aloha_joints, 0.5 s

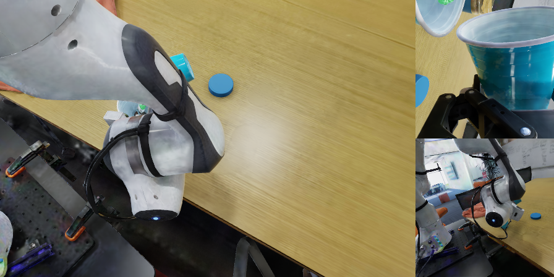R joints -21 27 -12 -142 107 99 -92, 509 -60 192, 75 63 -20, 1 29 96, 76. Camera 212 -421 772, 34 29 -89, 64 -77 -1
[-0.370, 0.474, -0.214, -2.476, 1.861, 1.730, -1.606, 0.87]

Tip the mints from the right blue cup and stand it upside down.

[-0.331, 0.371, -0.230, -2.601, 1.876, 1.742, -2.087, 0.41]
